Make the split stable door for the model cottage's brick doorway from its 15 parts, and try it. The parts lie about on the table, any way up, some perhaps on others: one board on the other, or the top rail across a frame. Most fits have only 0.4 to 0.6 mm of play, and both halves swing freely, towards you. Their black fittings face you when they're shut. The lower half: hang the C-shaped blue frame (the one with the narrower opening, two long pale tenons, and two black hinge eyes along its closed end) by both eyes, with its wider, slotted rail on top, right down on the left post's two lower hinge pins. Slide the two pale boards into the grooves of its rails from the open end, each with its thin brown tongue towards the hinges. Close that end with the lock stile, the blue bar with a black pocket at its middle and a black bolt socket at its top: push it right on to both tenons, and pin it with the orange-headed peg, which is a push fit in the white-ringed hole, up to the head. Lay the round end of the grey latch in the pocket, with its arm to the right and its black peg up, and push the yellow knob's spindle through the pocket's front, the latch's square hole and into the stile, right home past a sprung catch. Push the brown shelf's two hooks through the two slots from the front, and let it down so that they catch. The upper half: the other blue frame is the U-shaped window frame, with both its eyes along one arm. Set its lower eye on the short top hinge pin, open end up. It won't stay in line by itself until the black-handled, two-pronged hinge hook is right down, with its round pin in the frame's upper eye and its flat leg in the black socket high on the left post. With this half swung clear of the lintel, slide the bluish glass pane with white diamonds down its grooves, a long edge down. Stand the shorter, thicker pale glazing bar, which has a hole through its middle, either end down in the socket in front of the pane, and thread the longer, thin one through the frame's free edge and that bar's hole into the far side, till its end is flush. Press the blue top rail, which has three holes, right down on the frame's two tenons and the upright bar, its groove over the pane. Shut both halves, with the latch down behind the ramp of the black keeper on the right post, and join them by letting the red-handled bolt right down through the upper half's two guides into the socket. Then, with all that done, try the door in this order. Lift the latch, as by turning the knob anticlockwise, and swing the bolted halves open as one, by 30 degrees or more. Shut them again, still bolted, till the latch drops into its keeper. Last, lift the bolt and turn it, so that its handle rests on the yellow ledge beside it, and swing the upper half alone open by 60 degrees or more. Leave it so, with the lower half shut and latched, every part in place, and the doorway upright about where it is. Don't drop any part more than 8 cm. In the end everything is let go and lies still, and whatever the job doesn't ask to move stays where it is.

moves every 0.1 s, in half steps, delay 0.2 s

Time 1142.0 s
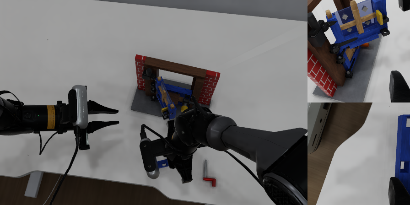C567 R508699295486599493483504598015 L475683317590541517509522403019

R546384512514574470490
R540396525519574477490
R513426551521576491490
R491446568521576503490
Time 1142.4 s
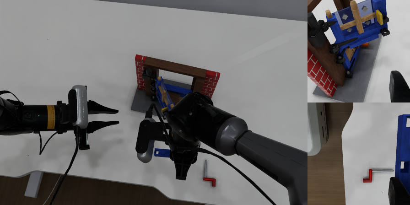C567 R513679295502600499522500598015 L475683317590541517509522403019

R475464584520576513490
R473478595517576520490
R474486601515576522490
R472486603515576524490
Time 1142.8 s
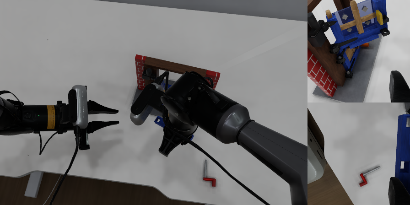C567 R511670308501599510564492576015 L475683317590541517509522403019

R473490597516568526490
R476494588514562526490
R486512560508540517490
R493528535505520509490
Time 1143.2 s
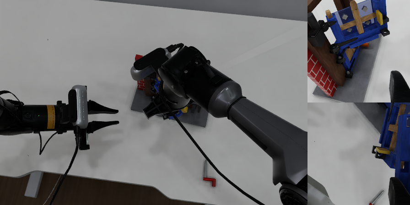C567 R508669321496598518587495549015 L475683317590541517509522403019

R498522516503508506490
R499512508
R503504504
R503502504
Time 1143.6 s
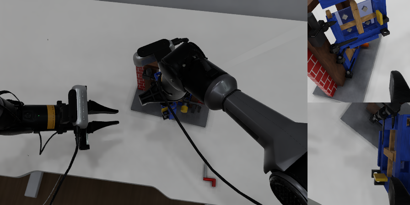C567 R506672327493597521592498539015 L475683317590541517509522403019

R505502503
R505502503
R503502504
hold
hold
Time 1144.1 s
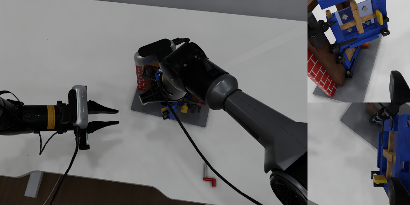C567 R506672327493597522593499538015 L475683317590541517509522403019

hold
R500502500500500498490
R500502498501500496490
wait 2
R500502498
R500506500
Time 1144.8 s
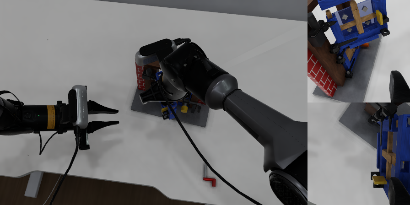C567 R507673327493597522593498536015 L475683317590541517509522403019

R502508500
R500510500
R500510500
R500510500
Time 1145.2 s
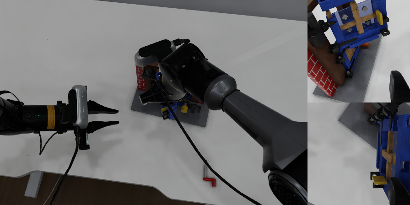C567 R507674327494597522593497537015 L475683317590541517509522403019

R500508500
R500504502
R500506502
R500510502
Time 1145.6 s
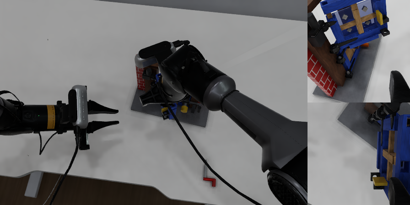C567 R507675327494597522593497537015 L475683317590541517509522403019

R500510500
R500506500
hold
hold
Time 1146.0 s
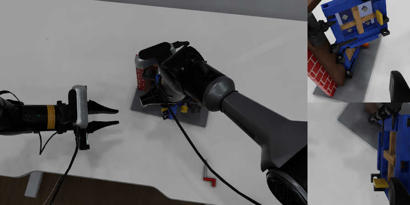C567 R507676327494597522593497537015 L475683317590541517509522403019

hold
R500506500
R500510498498500500490
R500512498
R501512496496500501490
R499508496
R499508496
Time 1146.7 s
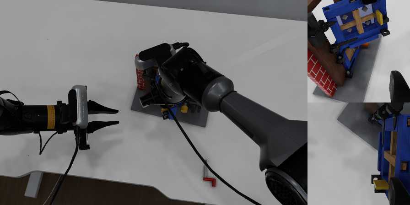C567 R507677327494597522593497537015 L475683317590541517509522403019

R499508496
R499506496
R499506496
R499506496
R502506498
R502506498
R502506498
R502506498
R502506498
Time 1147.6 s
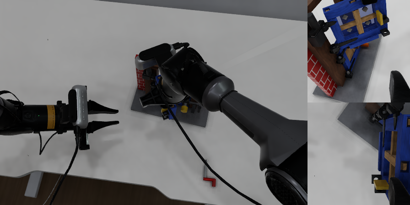C567 R507677327494598521593498537015 L475683317590541517509522403019

R502504498
R502504498
R502504498
R502504498
R500504498
R500504498
R502504498
hold
R500504498
hold
R500504498498500498514
R500504498498500498512
R500502498500500500507
R499482504
R495472509506500503500
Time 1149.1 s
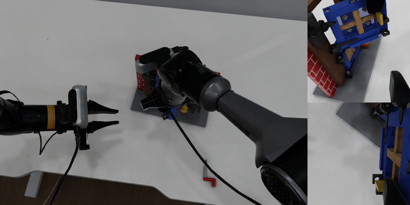C567 R507681326496598518593497537026 L475683317590541517509522403019

R493472509506500503500
R495460505505500503500
R498448500
R499440496
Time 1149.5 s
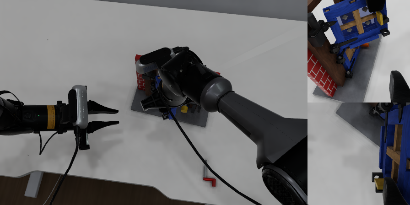C567 R507679326495598519593498537026 L475683317590541517509522403019

R501440492502500502500
R501460494
R500478498
R498492500
